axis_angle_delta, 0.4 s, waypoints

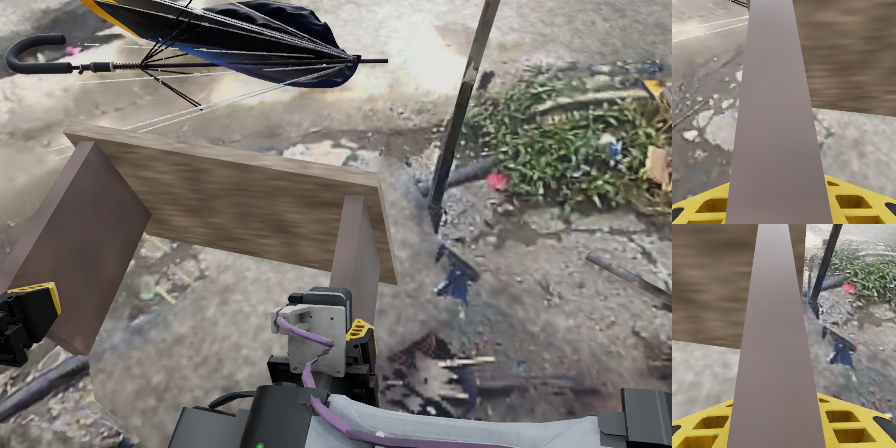R 217 4 177, 89 -21 -41, -14 -97 20, 24. L 259 356 181, 84 -22 -49, -17 -97 15, 26. Camera 3 -1 704, 55 2 -83, 1 -100 -2

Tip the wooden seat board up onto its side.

right position: -3.7 0.4 -4.5; rotation: 0.15 0.97 -0.19 20.8; gripper: 2.0
left position: -4.1 0.6 -3.7; rotation: 0.06 0.99 -0.08 16.2; gripper: 2.1
